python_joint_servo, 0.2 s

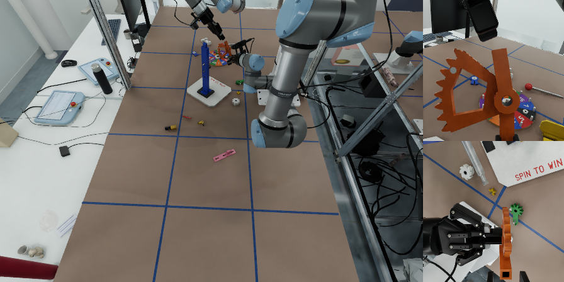R joints 47 -37 100 -157 153 -8, 372 -114 308, -64 13 -76, 36 -82 -45, 32. L joints -10 -120 -98 -158 -77 -24, 303 -77 203, 36 -81 -46, -86 -48 17, 15. Camera 383 1114 1006, 2 -57 -82, -100 -4 0
right.servo_j([0.826, -0.648, 1.738, -2.734, 2.677, -0.144])
right.gripper.move(0.032)
left.servo_j([-0.170, -2.099, -1.703, -2.761, -1.336, -0.425])
left.gripper.move(0.015)

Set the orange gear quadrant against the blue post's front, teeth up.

right.servo_j([0.797, -0.686, 1.762, -2.666, 2.679, -0.083])
left.gripper.move(0.000)
